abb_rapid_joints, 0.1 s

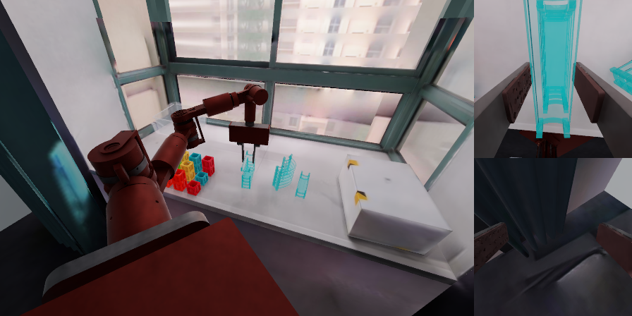R joints 113 -77 -85 -78 17 53 -9, 613 -404 -99, 76 1 -65, 1 -100 0, 94. L joints -6 34 -5 -67 -89 100 -58, 493 632 109, 1 0 -100, 73 -69 1, 40. Torso joints 480. Base. Head 58 33. Camera 78 45 589, 43 71 -55, 86 -52 0
T_ROB_R: MoveAbsJ [112.5,-77.3,-85.4,-78.3,17.3,53.0,-9.4], vmax, fine, tool0;
T_ROB_R: g_MoveTo 94.0;
T_ROB_L: MoveAbsJ [-6.1,34.3,-5.2,-66.8,-88.9,100.3,-57.9], vmax, fine, tool0;
T_ROB_L: g_MoveTo 39.6;
Set_torso [480.0];
Set_base [0.0,0.0,0.0];
Set_head [58.4,32.8];

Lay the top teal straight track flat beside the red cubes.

T_ROB_L: MoveAbsJ [-6.1,27.2,-5.3,-71.7,-89.2,100.3,-51.7], vmax, fine, tool0;
T_ROB_L: g_MoveTo 28.9;
Set_head [58.2,32.8];
